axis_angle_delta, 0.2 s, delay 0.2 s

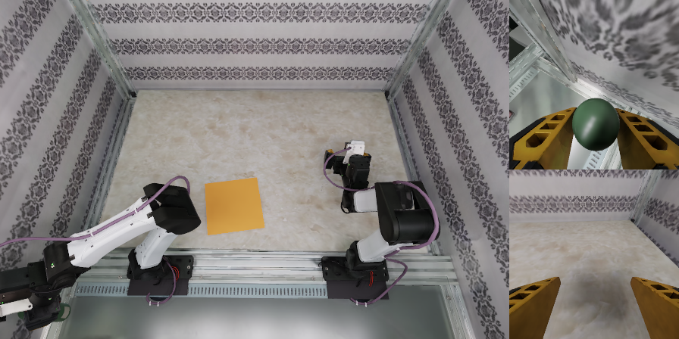R 380 -311 80, 92 -10 -37, -10 -99 1, 93. L -131 544 167, -34 61 -72, 87 49 0, 45. Camera -156 0 931, 48 1 -88, 1 -100 -1

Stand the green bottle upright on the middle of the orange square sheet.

right position: 0.0 0.0 0.0
left position: 12.3 -1.0 3.5; rotation: 0.03 0.01 -1.00 27.0; gripper: 2.5
